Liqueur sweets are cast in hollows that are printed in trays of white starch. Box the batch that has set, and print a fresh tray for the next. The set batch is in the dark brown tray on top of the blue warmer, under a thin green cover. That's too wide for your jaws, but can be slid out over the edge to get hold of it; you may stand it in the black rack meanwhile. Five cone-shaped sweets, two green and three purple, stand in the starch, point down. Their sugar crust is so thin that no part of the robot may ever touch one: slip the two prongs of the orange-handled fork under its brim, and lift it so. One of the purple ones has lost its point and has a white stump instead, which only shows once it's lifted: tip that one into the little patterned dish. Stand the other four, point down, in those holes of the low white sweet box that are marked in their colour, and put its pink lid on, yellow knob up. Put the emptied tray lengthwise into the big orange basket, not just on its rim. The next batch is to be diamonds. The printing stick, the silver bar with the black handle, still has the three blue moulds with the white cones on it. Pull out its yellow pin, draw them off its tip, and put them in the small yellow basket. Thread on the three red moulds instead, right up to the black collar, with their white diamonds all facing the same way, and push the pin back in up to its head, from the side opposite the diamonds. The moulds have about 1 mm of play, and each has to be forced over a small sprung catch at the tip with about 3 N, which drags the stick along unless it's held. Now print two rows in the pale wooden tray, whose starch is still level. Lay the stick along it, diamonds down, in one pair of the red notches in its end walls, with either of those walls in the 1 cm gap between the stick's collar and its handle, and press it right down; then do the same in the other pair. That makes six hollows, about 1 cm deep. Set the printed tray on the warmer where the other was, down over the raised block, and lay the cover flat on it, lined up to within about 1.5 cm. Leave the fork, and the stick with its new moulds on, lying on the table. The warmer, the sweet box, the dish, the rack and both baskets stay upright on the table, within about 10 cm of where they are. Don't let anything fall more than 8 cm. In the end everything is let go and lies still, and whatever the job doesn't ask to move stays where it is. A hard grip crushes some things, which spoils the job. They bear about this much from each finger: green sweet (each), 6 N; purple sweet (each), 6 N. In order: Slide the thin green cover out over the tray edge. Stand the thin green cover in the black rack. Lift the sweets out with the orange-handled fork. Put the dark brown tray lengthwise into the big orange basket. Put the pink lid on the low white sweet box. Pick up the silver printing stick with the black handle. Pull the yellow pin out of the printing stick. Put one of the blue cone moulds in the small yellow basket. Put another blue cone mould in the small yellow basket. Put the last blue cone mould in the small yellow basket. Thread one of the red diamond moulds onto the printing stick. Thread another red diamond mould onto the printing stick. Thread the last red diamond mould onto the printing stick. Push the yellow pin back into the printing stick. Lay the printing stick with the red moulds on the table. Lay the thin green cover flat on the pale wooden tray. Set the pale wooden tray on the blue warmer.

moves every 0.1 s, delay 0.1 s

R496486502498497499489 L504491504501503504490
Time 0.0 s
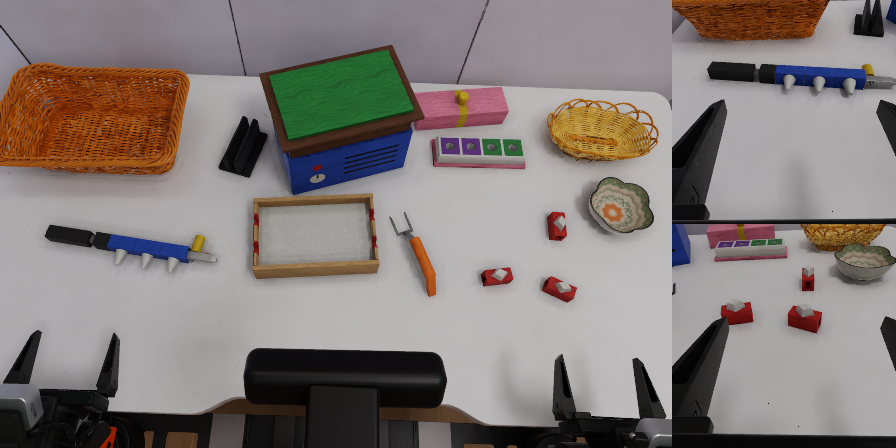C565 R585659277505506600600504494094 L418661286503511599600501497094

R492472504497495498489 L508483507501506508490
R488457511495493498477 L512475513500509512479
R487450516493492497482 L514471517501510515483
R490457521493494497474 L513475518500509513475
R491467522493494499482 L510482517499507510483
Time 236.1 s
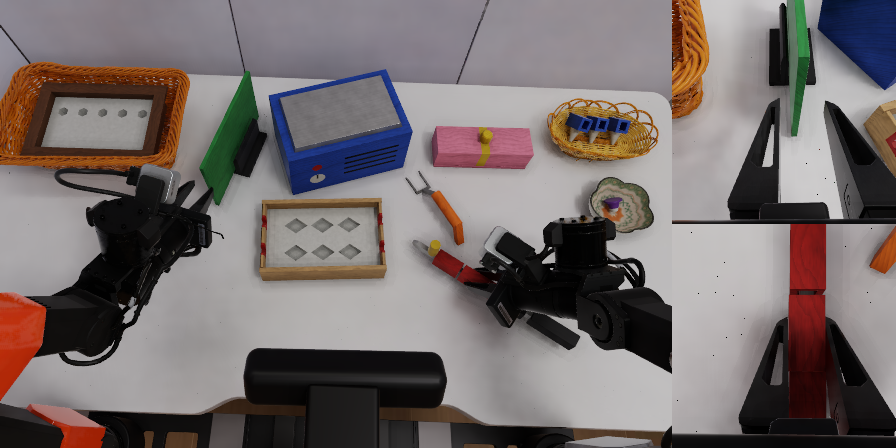C565 R553680310448576538560501580020 L453661340529540587595499469026

R499501502502500502490
R498498502502499502490
R499497501
R500497500501500502517
R500497500501500502517
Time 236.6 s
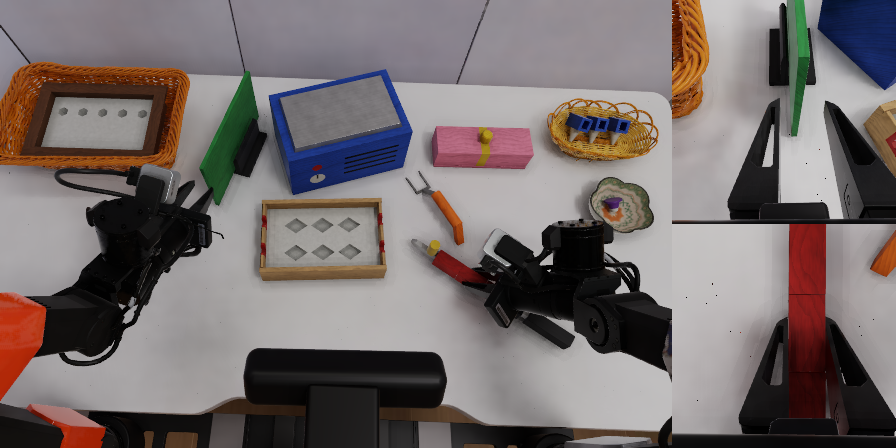C565 R553682310446575540560500580021 L453661340529540587595499469026

R500496500501500501513
R499493502
R499493502
R499495501
R500497501
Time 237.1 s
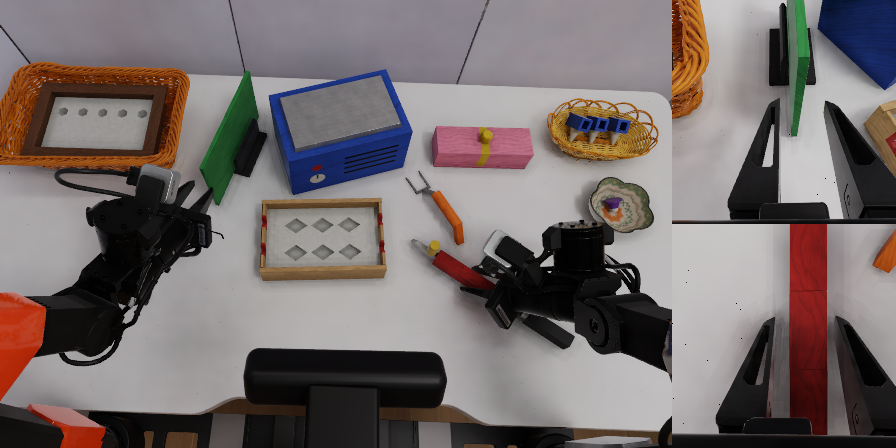C565 R553682310446575540560501580035 L453661340529540587595499469026

R499487500
R498475500500501500500
R490470506503506501494
R482471511506511502494
R473479512507513502495
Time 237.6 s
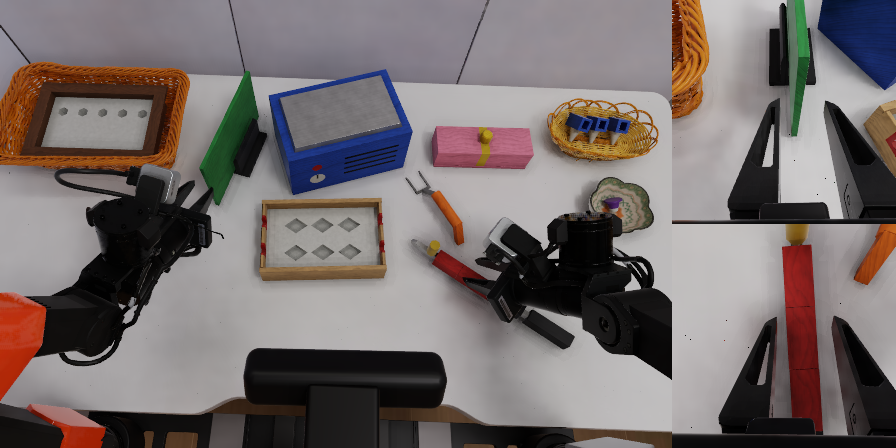C565 R552674312449574544567501575032 L453661340529540587595499469026

R469484513507515502500
R467488512507515503500
R467489511506515503500
R467494512506516502500
R465497512506515502500
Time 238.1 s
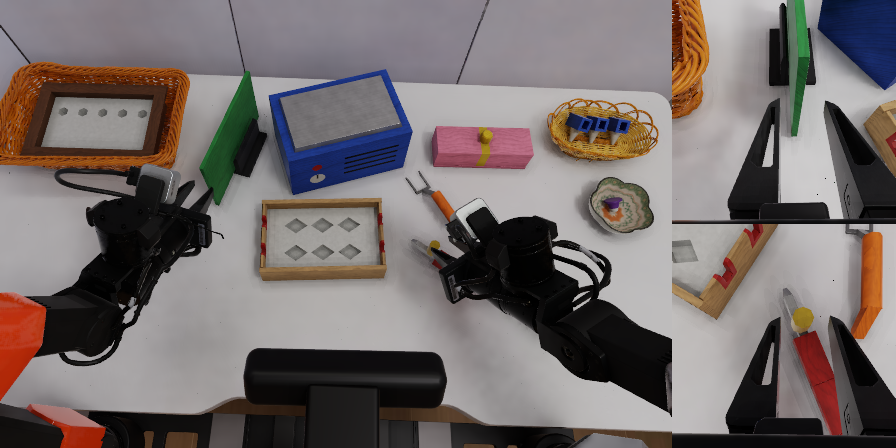C565 R539666319465565567587497549028 L453661340529540587595499469026

R465504512504515502500
R468508511504515502500
R477509507502508500500
R480510505501506499500
R483507506502509500500
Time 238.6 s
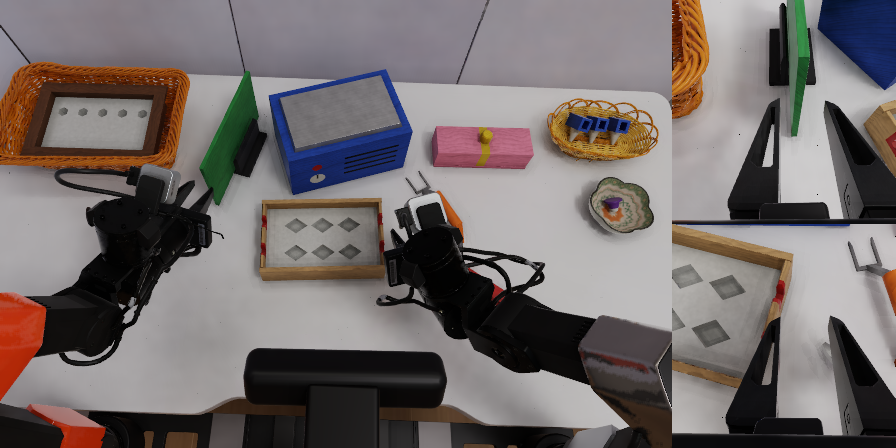C565 R527666325481558579597498525028 L453661340529540587595499469026

R482507505502508500500
R485508504500506499500
R490506502500503499500
R492505501500502500500
R492504502501504500500
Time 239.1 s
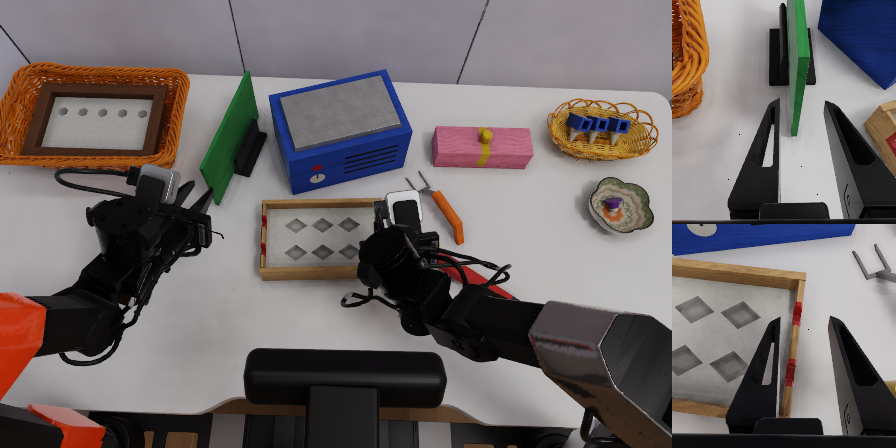C565 R521667328490556582599499513028 L453661340529540587595499469026

R491503502501504500500
R491504501501503500500
R492504502501503499500
R493504501500502499500
R495503500
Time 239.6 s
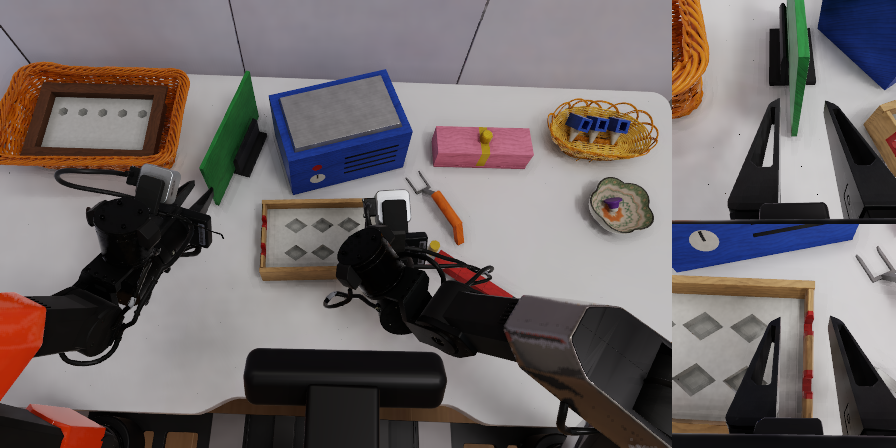C565 R518668330496554584600499505028 L453661340529540587595499469026

R498502499
R498501499
R499501499
R499502499
R499501498
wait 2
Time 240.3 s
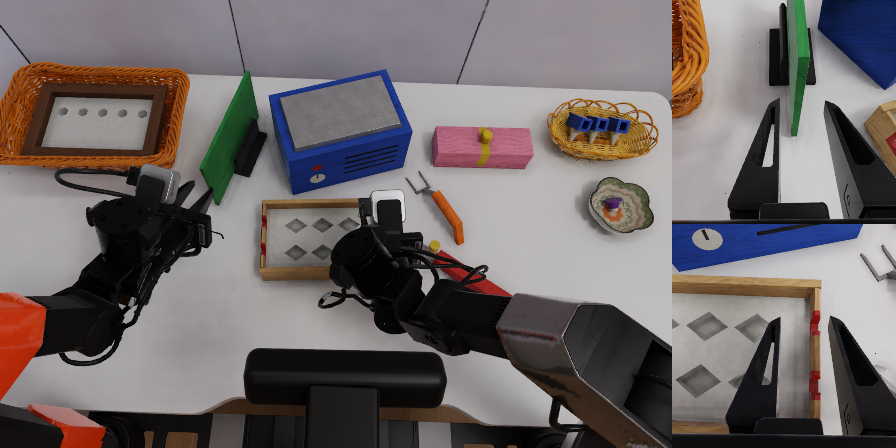C565 R517668330496554584600499505028 L453661340529540587595499469026

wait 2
R507504499500502501500 L502504510501499500500
R512507498499503502500 L503507519
R510506499 L503510517500498500500
R505507501 L503508515
R502510501 L503507514
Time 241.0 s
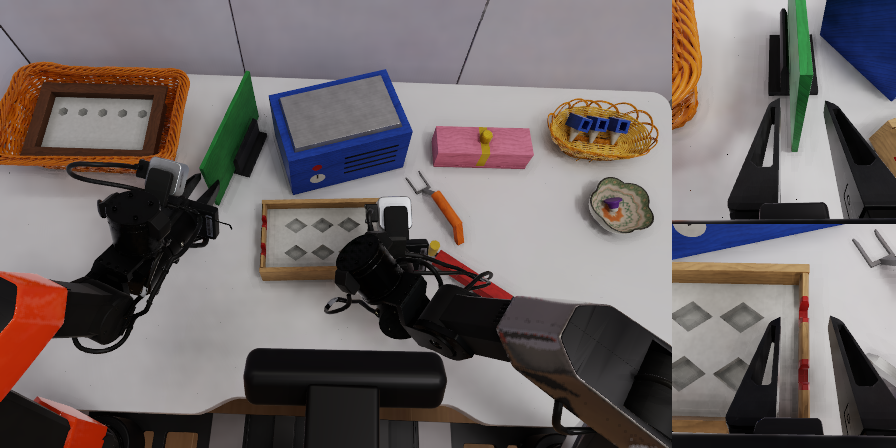C565 R520671329498555584600500503028 L455664344528539587595499470026

R501513501 L503505513500501500500
R501512501 L502504510
R501510501 L500501506
R501509501 L499499503
R501509501 L499498502
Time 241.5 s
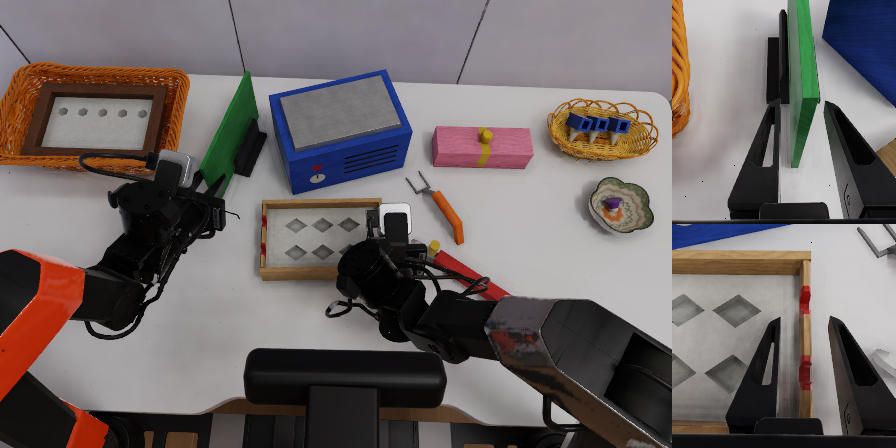C565 R520675329497554584600500503028 L456666348529540587595498469026

R501509501 L499498502
R501509501 L499498502
R501506501 L499498502
R501503501 L499499502501500500474
L500499501500500500474
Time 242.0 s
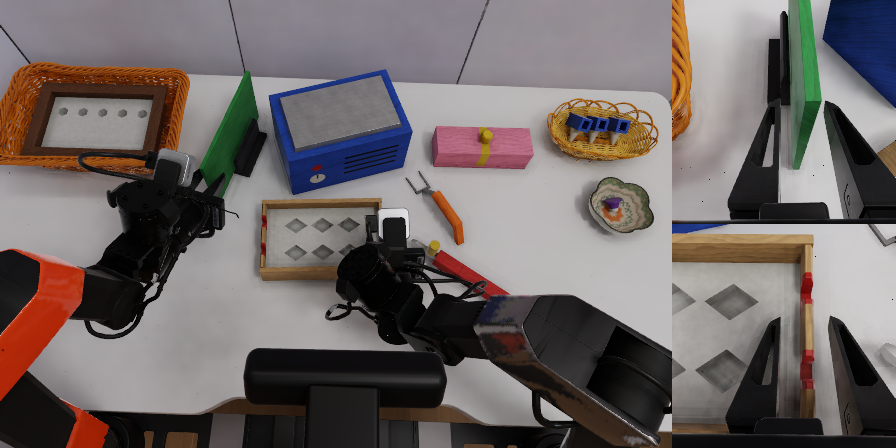C565 R520678328497555584600500503028 L456665349529539587595498469019

L500501500500500500488
L500500500500500500495
L500501499500500500495
L500500499500500500495
R500500500500500500471
R500500500500500500471
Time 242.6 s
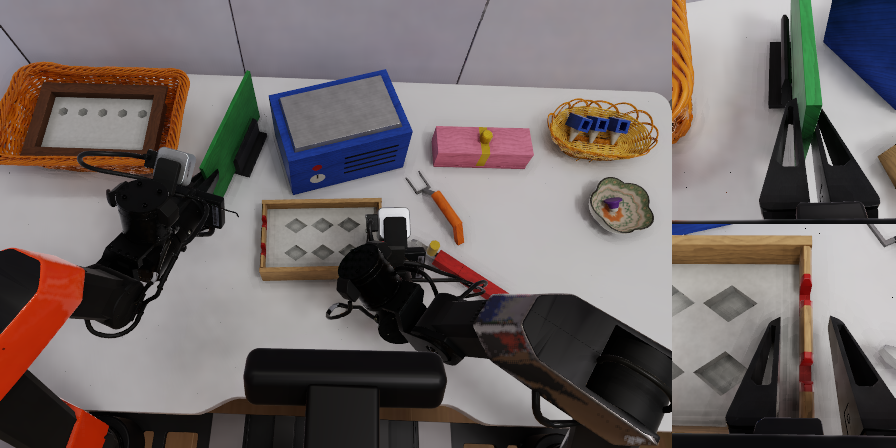C565 R520679329497555584600500503021 L456665349529539587595499470006

R500500500500500500486
R500500500500500500494
R500500500500500500494
R500500500500500500494
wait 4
R500491500
R500482500
R504470503501498500494
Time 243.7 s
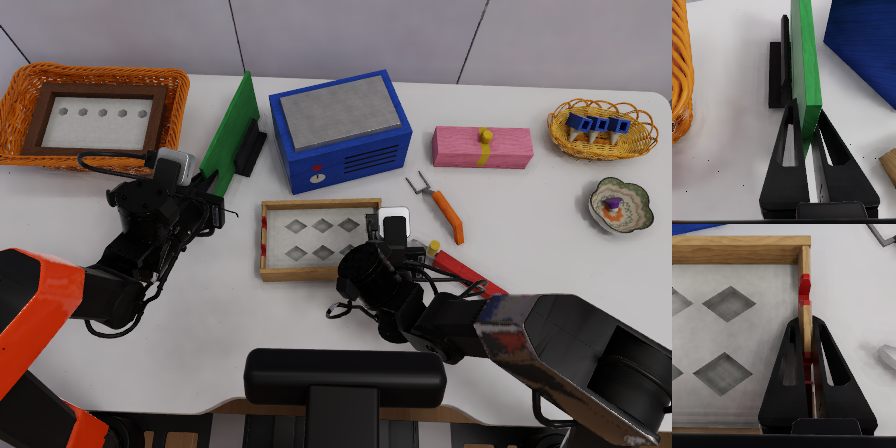C565 R520678328498556583600499503007 L456665349529539588595499470006

R506460507502497502494
R505463509503499504494
R506458512505498505494
R509456513504496504494
R511457513504497505494
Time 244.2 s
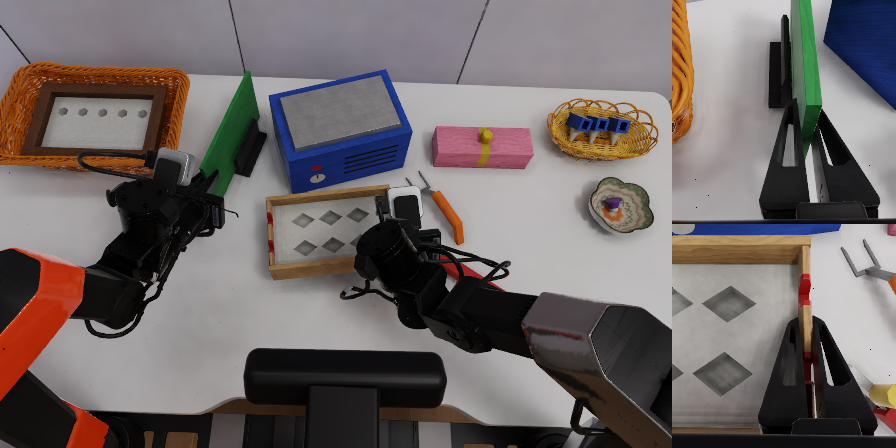C565 R524668330494558581599495510007 L456665349529539588595499470006

R511453514506497505494
R512452513505495504494
R512455512504496505494
R511452518505497505494 L500487500
R509451523505496504494 L501474500
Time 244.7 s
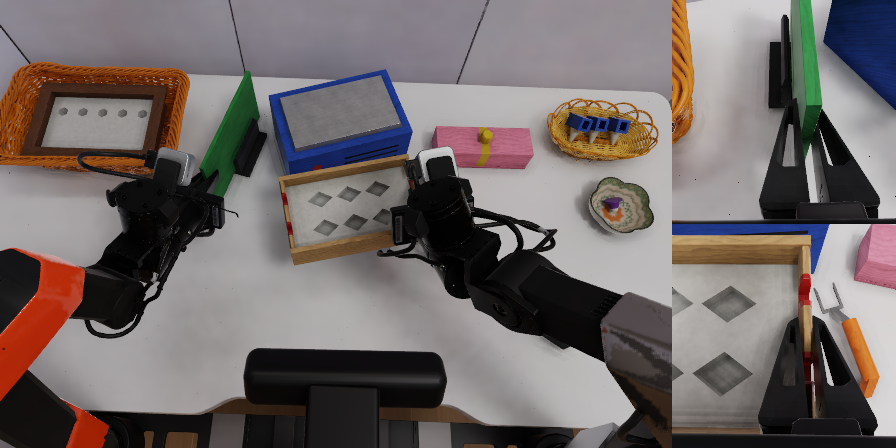C565 R530653335487558581598496519007 L456665349529540587595499469006

R499462531505497504494 L501466500
R491473536505499504494 L501461502503499499495
R487485531503499502494 L501466503503499499495
R486491532 L502477502503500498495
R484490535502499502494 L501488502503500499495
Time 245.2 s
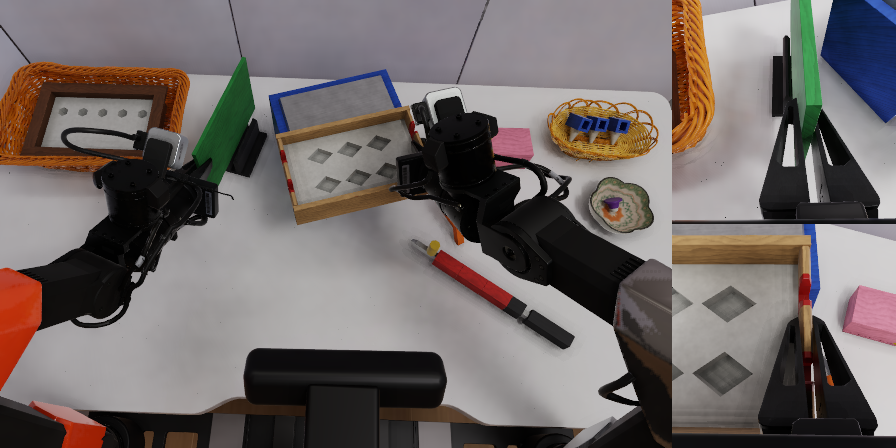C565 R529643348482556581597497524007 L456655348528542586595499470006

R485489535503499503494 L501494501
R485490535503499502494 L500492502504502502495
R484490536503499502494 L499489502506503504495
R484489534503499502494 L498488502507503504495
R486490531503499502494 L496485501509505506495
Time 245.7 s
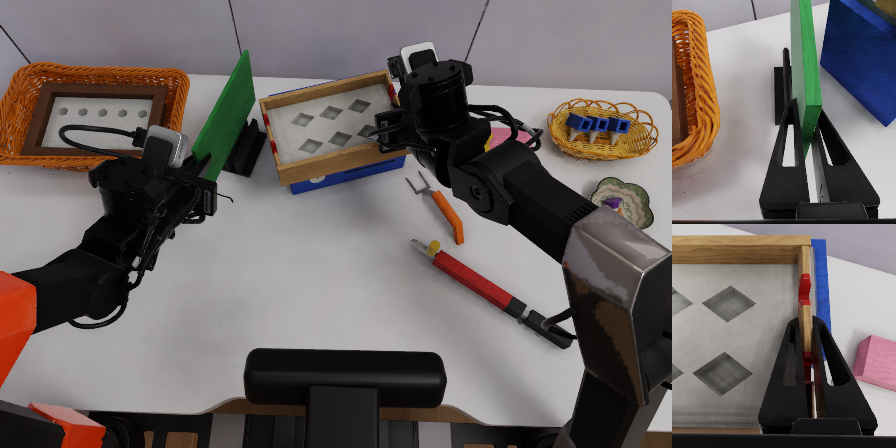C565 R523642364480556581596497527007 L456652348529539588594504467006

R486490530503499502494 L495482501512507509495
R491490520503500502494 L494479501514507511495
R496491510503500502494 L494478501514507511495
R499490503502500502494 L494480500513507511495
R499486502503500503494 L493481500514507511495
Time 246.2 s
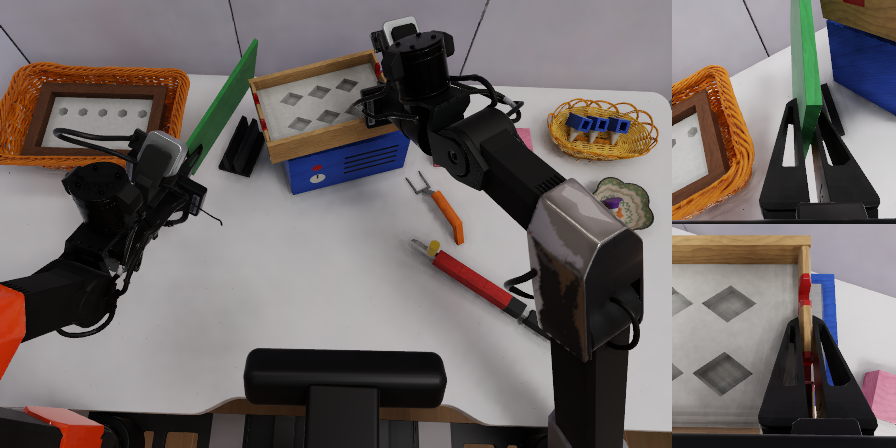C565 R519643372479556580596496528007 L454646348534528590586529458006

R499484502504500503494 L493486501513508511495
R499485502504500503494 L493490501513507511495
R499487501503500502494 L493492501513507511495
R500491500 L494493501512507511495
R500495500 L494494501512507511495
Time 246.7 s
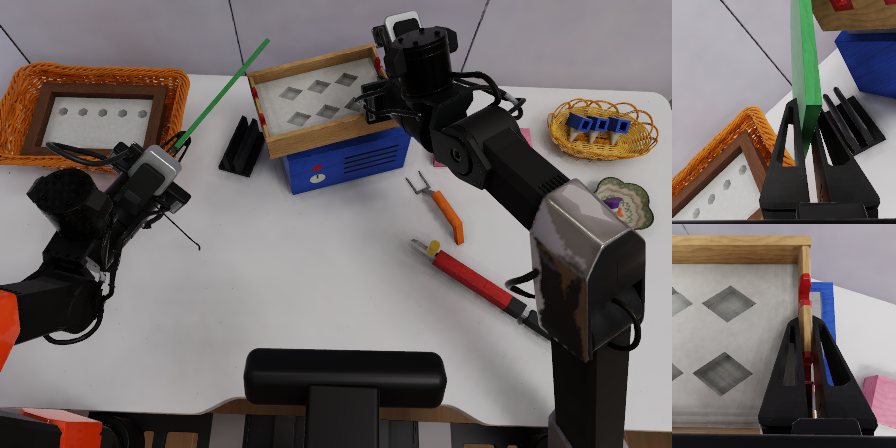C565 R519640373478554581596497528007 L451640348543515589571555456006

L494493501513507511495
L494493501512507511495
L494494501512507512495
L494493501512508512495
L493493502512508511495
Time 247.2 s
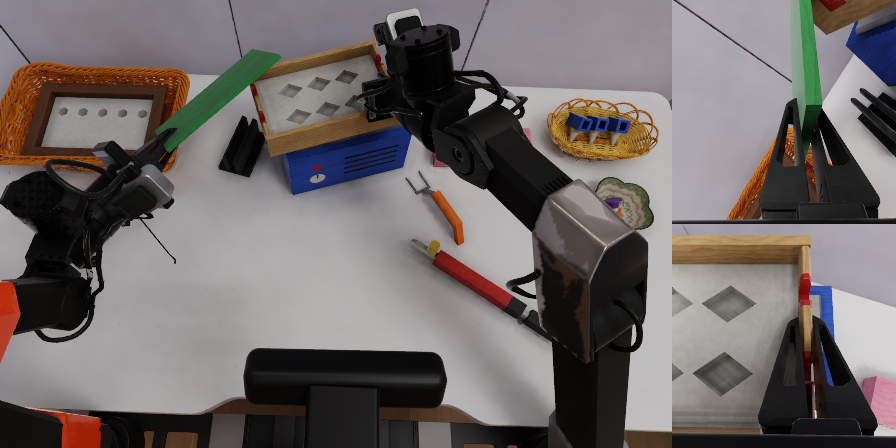C565 R519639373478553581596498528007 L449637348553506584551578463006

L493493502513507511495
L494493502513507512495
L494493502513507512495
L493492502513507512495
L493492502513507512495
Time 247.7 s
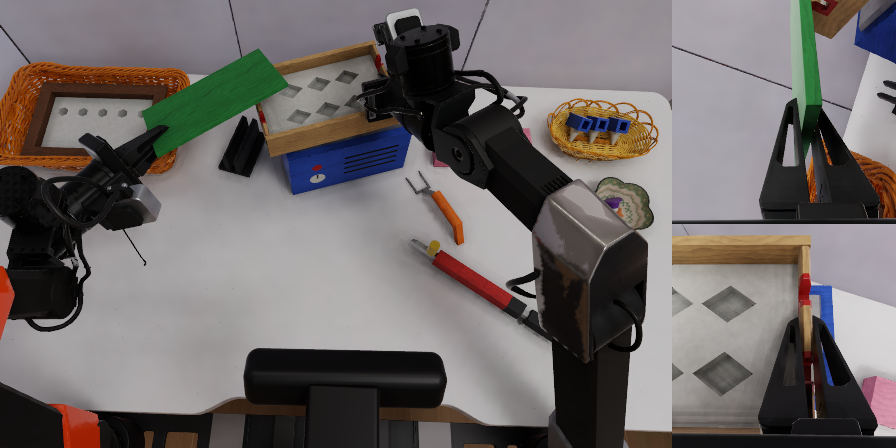C565 R519639373478554581596498528007 L447635347565500576528593476006

L493493503512507511495
L493492503512507511495
L493492502513507512495
L495494502508504507495
L495495503506503505495
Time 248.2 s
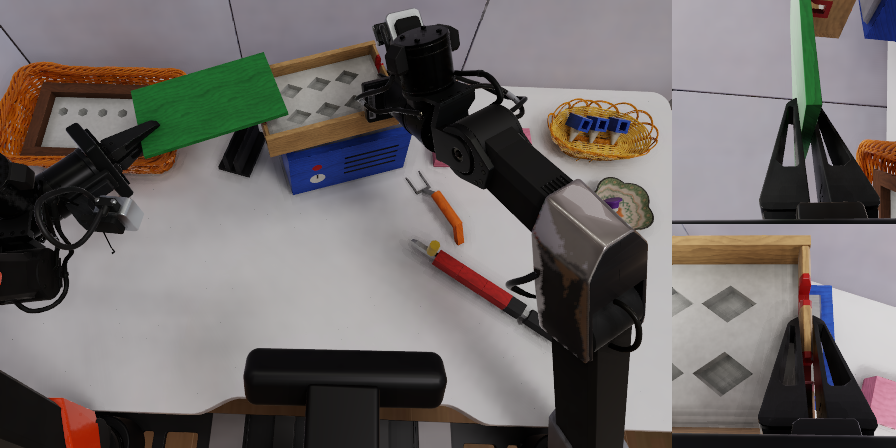C565 R519639373478554581596498528007 L444633347575499567506600494006

L496495502507504506495
L496496502505502504495
L498498502
L499498501
L499498501
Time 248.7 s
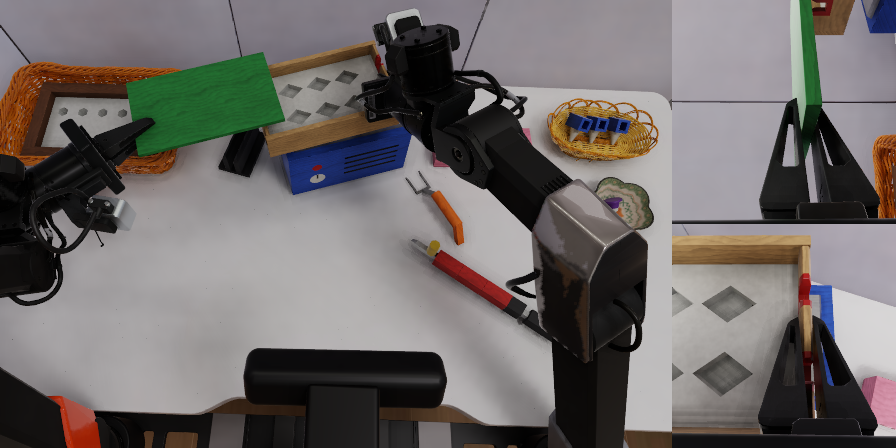C565 R519639373478554581596498528007 L443632347577499564501600499006

L499498501
L499498501
L499498501
L500498501
hold
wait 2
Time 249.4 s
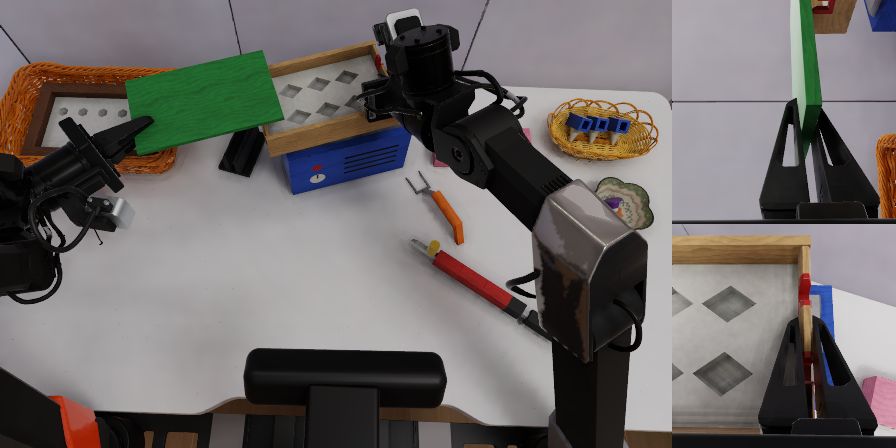C565 R519639373478554581596498528007 L443631347577499564501600500006

hold
R508510507500501501494
R516520515
R520527515
R517527513
R507520506
R502512501
